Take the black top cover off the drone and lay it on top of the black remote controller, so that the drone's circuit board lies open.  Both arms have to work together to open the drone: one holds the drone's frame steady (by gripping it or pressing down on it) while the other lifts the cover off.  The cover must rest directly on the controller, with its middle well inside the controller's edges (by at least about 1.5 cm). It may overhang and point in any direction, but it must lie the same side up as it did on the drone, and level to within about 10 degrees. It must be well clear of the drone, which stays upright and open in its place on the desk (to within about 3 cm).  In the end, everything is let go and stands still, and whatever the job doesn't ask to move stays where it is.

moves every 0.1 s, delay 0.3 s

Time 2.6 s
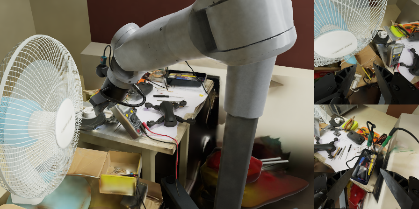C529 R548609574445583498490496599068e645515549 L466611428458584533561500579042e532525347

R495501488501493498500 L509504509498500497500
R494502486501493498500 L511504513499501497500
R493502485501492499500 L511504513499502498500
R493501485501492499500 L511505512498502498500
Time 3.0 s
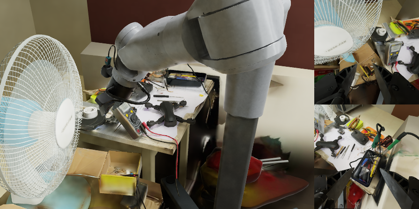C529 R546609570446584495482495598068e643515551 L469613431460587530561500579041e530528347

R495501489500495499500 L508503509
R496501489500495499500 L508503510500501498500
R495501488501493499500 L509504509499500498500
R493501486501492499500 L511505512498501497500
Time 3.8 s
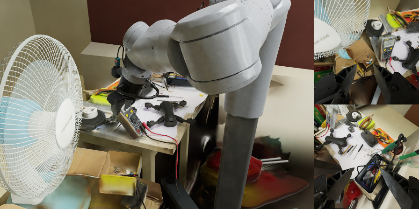C529 R541610560451586487463493593068e640517555 L477617438467591526563501577041e524537350

R494502488501493499500 L510505510498501497500
R494502486501492498500 L511505512499502497500
R494502485501492498500 L511505512499502497500
R493501486501492499500 L511505511498501497500
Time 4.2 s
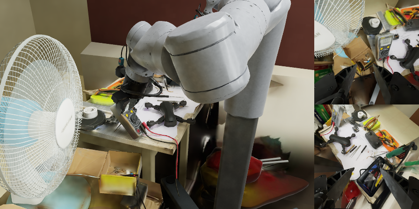C529 R539611556453587485456492589068e638518558 L480618441469592524563501577041e521542352

R495501489500495500500 L508503509
R496502489501495499500 L508503509499501499500
R495502488501493499500 L509504509498501498500
R493502485501492499500 L512505513499501497500
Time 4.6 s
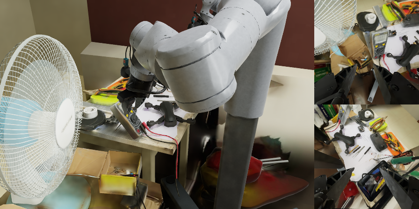C529 R537611551456588481447492585068e634520561 L484620445473594523564500576041e518547355

R494502486501493499500 L511505512499501497500
R494502485501492499500 L511505511498501497500
R496502490500494499500 L507503508
R495502489500495499500 L507503509499501498500e492503508
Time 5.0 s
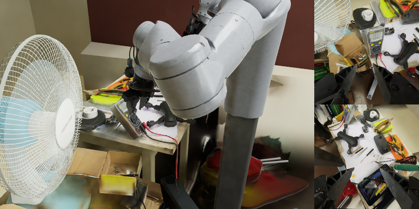C529 R535612547459589479440491579068e632522563 L488622448476595520565500576041e515552358

R495503489501494499500 L509505508e490503509
R494503486501492499500 L510505510498501498500
R494503486501492499500 L511504510498501497500
R493503486501492499500 L511504511499501497500
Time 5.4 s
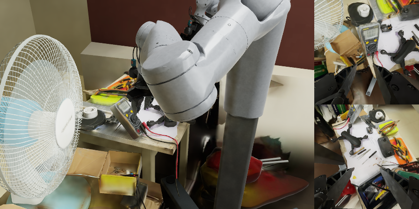C529 R533613543462590477433491574068e628524566 L491624451479596518565500576041e512555362

R495502490501495499500 L507503507
R495503490501495499500 L508504507498501498500e490499510
R495504488501493499500 L510504508498501498500e487499513
R494504485500492499500 L510503510498501498500
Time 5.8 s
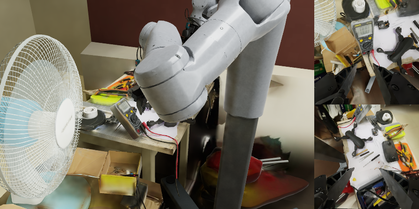C529 R531614538466591475426491567068e624527569 L496625455482597516566500575041e508558367

R494504486501493499500 L511504509498501498500
R494504487501493499500 L511505510498501498500
R495502489500495499500 L509503507e489496511
R495503490501495499500 L508503507e489492510
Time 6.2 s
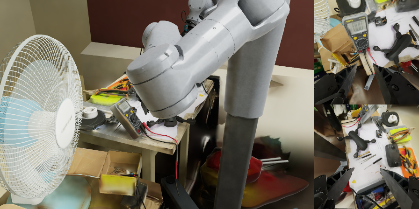C529 R529616534470592474420491559068e619531571 L500627457485598513567500574041e505558371

R494504489501493499500 L508502506499501500500
R493504486501493499500 L512503508
R492504486501493499500 L512503509
R493504485501492499500 L513504508e490496512
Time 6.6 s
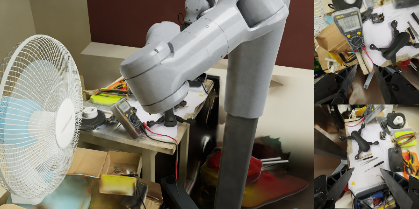C529 R528617529474593472415492552068e614534573 L503628460487598511567500574041e501558375

R494504489500494500500 L511504507e489492511
R494504489500495500500 L509502506
R495505488501494499500 L510502507
R494506486501493499500 L513503508500501499500
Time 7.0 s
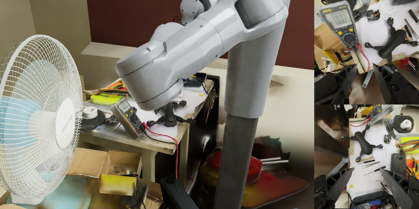C529 R525619525478593471411493544068e607539574 L508630463487599511567500574041e499559379

R493506486501493499500 L514504507e490494515
R494506486501493499500 L513504507e488491517
R495504488501494499500 L508502505
R495505488501494499500 L510502506
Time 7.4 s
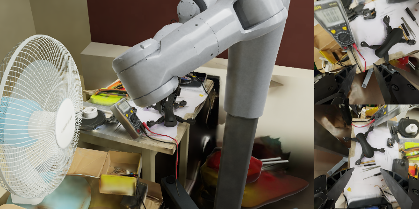C529 R523621520482594471407493536068e601542575 L513631465489599512567499574041e497559384

R494506488501493499500 L511503506
R494506486501493499500 L514503507e490493519
R493506486501493499500 L514503506e488489521
R494506486501493499500 L511502506
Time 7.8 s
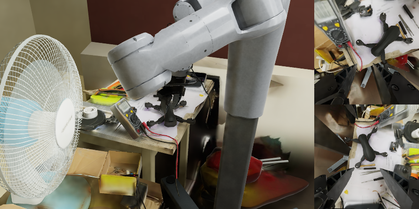C529 R521624516486595471404494527068e594546575 L516632468488599511567500574041e494557389

R495505489500494499500 L511502505499501500500
R495506489500494499500 L511502506e493494518
R494507489501493499500 L512503506e492491520
R494506486501493499500 L510502506
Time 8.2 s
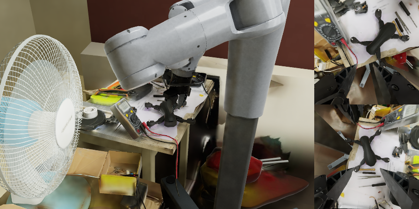C529 R519626511490595471402496518068e587549574 L521633470488599511568500574041e491556395

R494505487501494499500 L511503505
R495505489501494499500 L510503505e494492518
R495505490501494500500 L510503504e493487520
R496504492500495500500 L505501504
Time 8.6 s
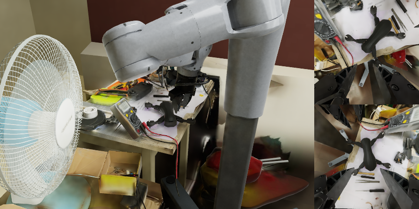C529 R517628506495596472401497510068e580551573 L526634472488599511568500574041e489554402

R497504492500496499500 L505501503
R497504494501497499500 L506502503
R497503493501496500500 L507502503e496487517
R497503494501497500500 L506502503e495483518
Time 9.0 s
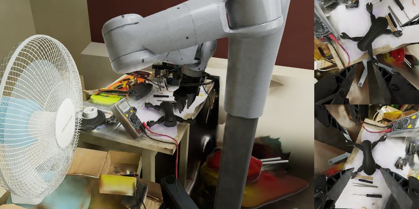C529 R516630503497596472400498503068e575553571 L529635473488599511568500574041e487552408

R497503495500497500500 L501500503499501501500
R498503495500497500500 L503501502
R498502496 L503501503
R498502496501498499500 L504501503e497487512
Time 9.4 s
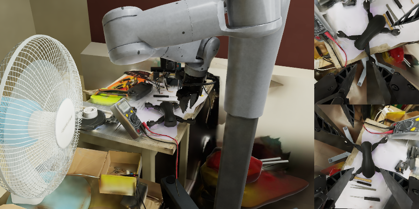C529 R515632501499596473400498499068e571554570 L532635474489599510568500574041e486549413

R498502497 L503501502e497484514
R498501497500498500500 L500500501
R499501497 L501501501
R499502498500498500500 L502501502
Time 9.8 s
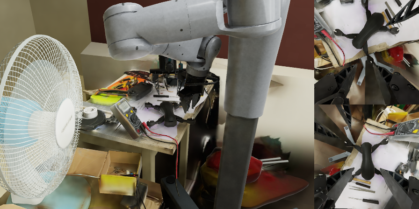C529 R514632500500596473400499496068e569554569 L533636475489599510568500574041e486548417

R499502498 L502501501e499490509
R498502498501498500500 L503501501e499488511
R498501497 L501500502
R498501497500498500500 L502501502
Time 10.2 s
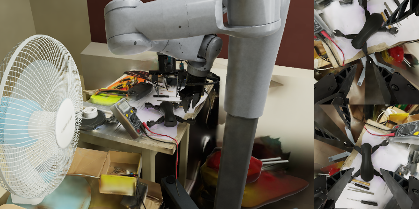C529 R514633499501596473400499494068e568555569 L535636476489599510567500574041e486545420

R499502497 L502501501
R499502498501498500500 L502501501e500492507
R499502497 L502501501e500491508
R499501498 L500500502
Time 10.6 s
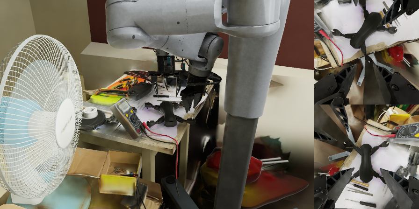C529 R513634498502596473400499492068e566555568 L535636476489599510568500574041e486543423

hold
hold
hold
hold
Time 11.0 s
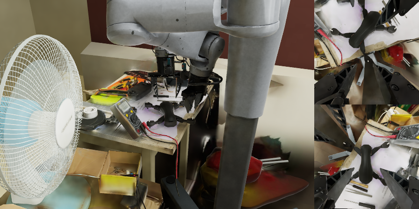C529 R513634497502597474400500490068e565556567 L536636476489599510568500574041e486542425

R500505499 L500505501
R501510498 L500509502
R503513497 L502511502
R504512496 L502510503500499499500
R503510496 L502510502
R503509497 L501509502
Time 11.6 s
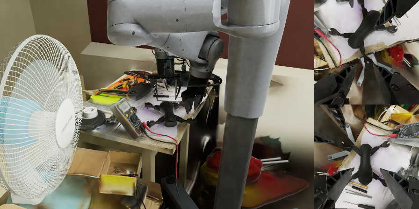C529 R513637497501597475400499491068e565556567 L536639477488599510568501574041e486543426

R503509498 L502508501e501500507
R503508498 L502507502e501500507
R502506498 L500505501
R501505498 L500505501
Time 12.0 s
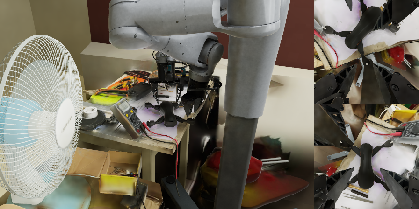C529 R514641496502597475400499491068e565558566 L537642478489599510567500574041e487545428

R501505498 L501505500
R502505498 L501505500
R502505498 L500505500
R501505498 L500505501
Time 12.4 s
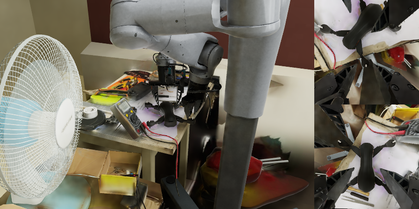C529 R514643495502597475400499491068e565559566 L536644479489599510567500574041e487545429

R501504498 L500504500
R501503498 L501504500
R501503498 L501504500
R501503498 L501504500
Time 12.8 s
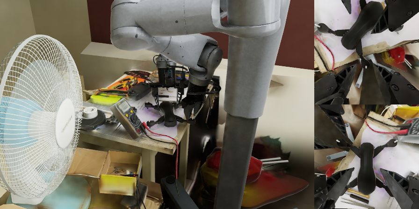C529 R514644495502597475400499491068e564560565 L536646479489599510567500574041e487546429

R501504498 L501504500
R501504499 L500504500
R501503499 L500504500
R501503498 L500503500
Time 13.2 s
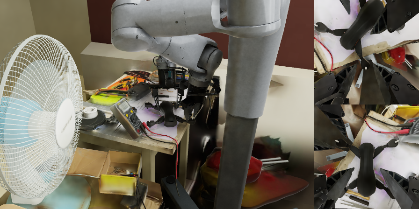C529 R514645494502597475400499491068e564560565 L536647479489599510567500574041e487547430

R501503498 L501503500
R502504498 L501504500
R501503499 L501504500
R501502499 L501502500500500500492
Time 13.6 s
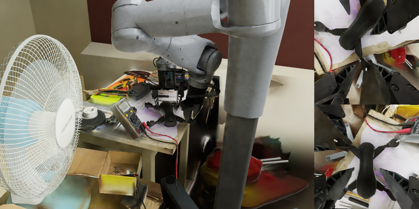C529 R514646494502597475400499491068e564561564 L536648479489599510567500574041e488548430

L501501500500500500492
L501500500500500500484
L501500500500500500484
L501500500500500500484
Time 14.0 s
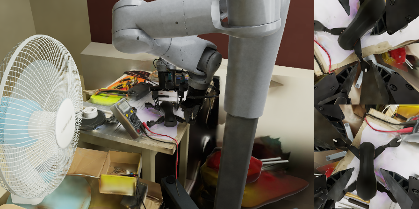C529 R514647494502597475400499491068e564561564 L536649479489599510567500574034e488548430

L501500500500500500485
L501500500500500500492
L501500500500500500492
R500500500500500499492 L500500500500500499492
